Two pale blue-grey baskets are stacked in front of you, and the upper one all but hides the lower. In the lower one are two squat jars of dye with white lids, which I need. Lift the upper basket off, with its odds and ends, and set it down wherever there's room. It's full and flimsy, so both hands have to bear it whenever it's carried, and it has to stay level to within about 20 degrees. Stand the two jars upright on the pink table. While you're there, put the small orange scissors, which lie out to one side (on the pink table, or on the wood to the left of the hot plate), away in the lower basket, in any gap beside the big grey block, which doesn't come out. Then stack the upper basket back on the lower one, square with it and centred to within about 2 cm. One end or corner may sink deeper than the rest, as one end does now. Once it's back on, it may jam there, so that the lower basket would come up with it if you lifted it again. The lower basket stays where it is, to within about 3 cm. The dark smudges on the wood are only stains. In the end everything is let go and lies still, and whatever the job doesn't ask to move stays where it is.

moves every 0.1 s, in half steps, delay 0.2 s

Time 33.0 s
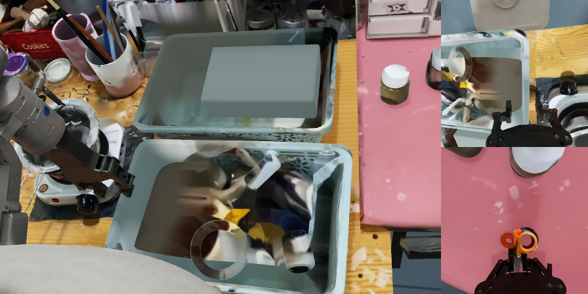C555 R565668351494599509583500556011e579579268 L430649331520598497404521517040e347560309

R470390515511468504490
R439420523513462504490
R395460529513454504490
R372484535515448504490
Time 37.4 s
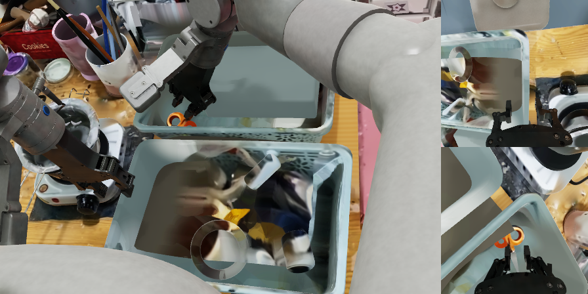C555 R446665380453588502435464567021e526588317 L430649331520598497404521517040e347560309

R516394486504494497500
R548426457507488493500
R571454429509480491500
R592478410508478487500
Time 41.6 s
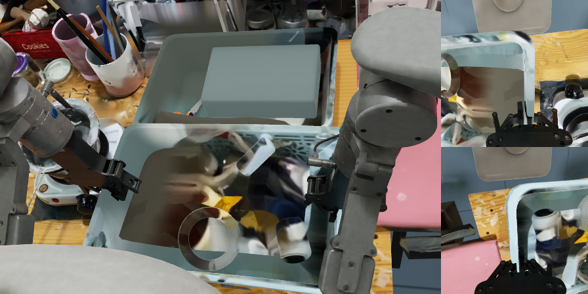C555 R504645317480598502404480517003e579570267 L432645330520598494404521517004e349559311

R497464593507500503498 L499454593508498503497
R497488620505500505498 L497476618507498505497
R495496632505498507498e463478580 L497484632505498505497
R496502640505498505498e454480586 L496488640505496507497
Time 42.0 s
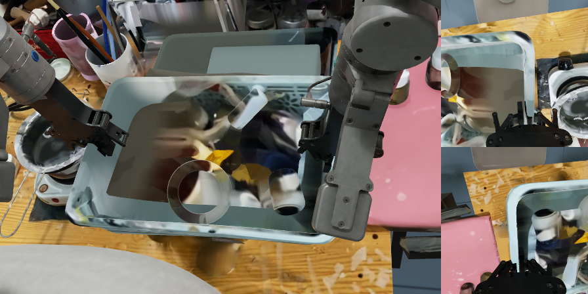C555 R504637333478597505404477516003e575566275 L432634345519598498403519518004e353554313

R498500642505500503498 L498490640505496505497
R504502641507500503498 L506494639507498503497
R510502638507500503498 L512496636508498503498
R515504615506500501498 L515500615508498501498
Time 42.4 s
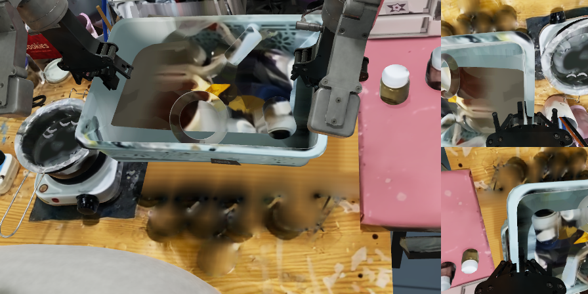C555 R504638361474596508405473514003e566565291 L432633373516599501403515517004e365554322

R514504595506502499498 L514504595508498501498
R508516553 L508520555
R501528524 L504530526
R498530500 L500532502
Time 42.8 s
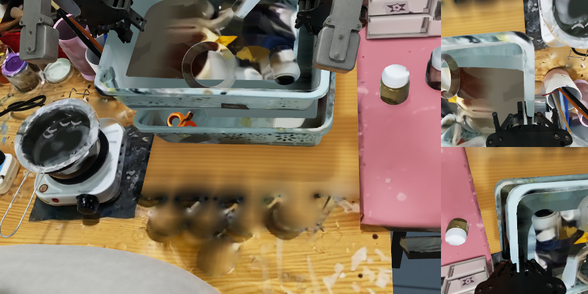C555 R507640380475596512404474513003e558567301 L434634392515599506403514517004e375558329

R497522494 L499524494
R500510486 L500512488
R501500480 L504502483
R503502492492500503498 L505504495492500501498
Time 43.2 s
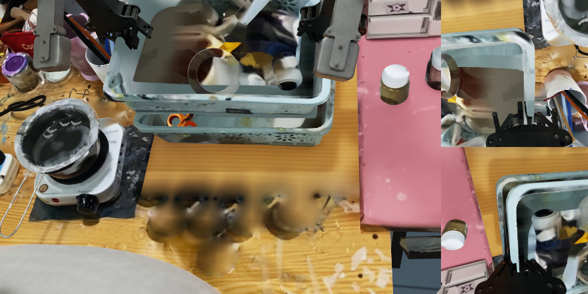C555 R507645379475596511404474513003e557570302 L434640390515599505402514517004e377560330

R503508506484500504498 L503510510482500503498
R501514510488500504498 L504518514488500504497
R503516508 L503520510
R500508502 L503510504
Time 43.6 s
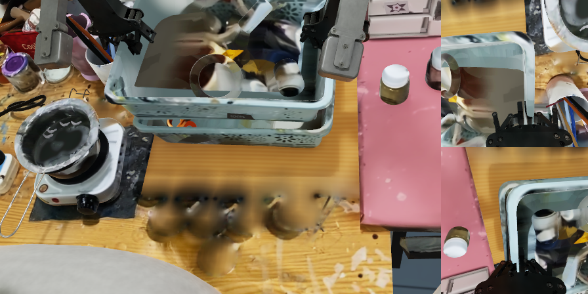C555 R507648378473596504405473515003e556570303 L435642390514599497402514516004e380561331

hold
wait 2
R498498502500500500526 L500500502502498500526
R498498502500500500526 L500500502502498500526
R500500500500500500520 L498500500500500500520
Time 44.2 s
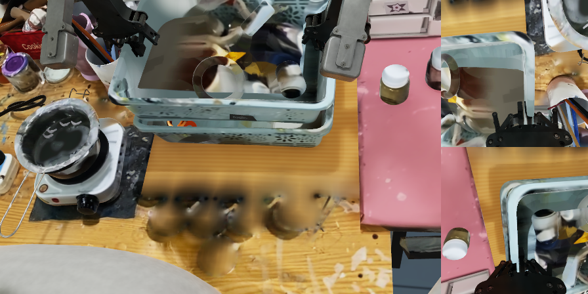C555 R507649379473596504405473515007e555571304 L436643391514599498402514516008e382563332

R502500500500500500505 L496500501
hold
hold
hold
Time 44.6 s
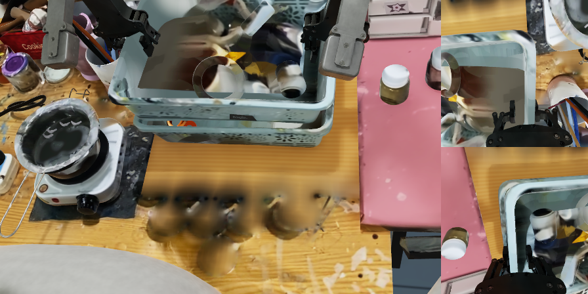C555 R507648379472596504405472515028e555570303 L436643391514599498402514516028e381561332

R508476499 L496476501
R516452498 L492452501
R525422478510502499507 L484422486508500501507
R530410457516500496507 L475408467514500500507
R526424454516500498510 L478424461516502498510
R515448461514500500507 L483450464514502496507
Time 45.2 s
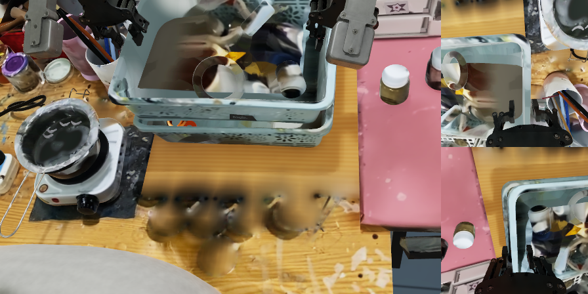C555 R512636374474596508405473514033e560566298 L433630387514599502402513516034e376555328

R509476477508500499500e521480467 L493478477508500497500e472474474
R503490493e504484489 L497490494e494482489
hold
hold
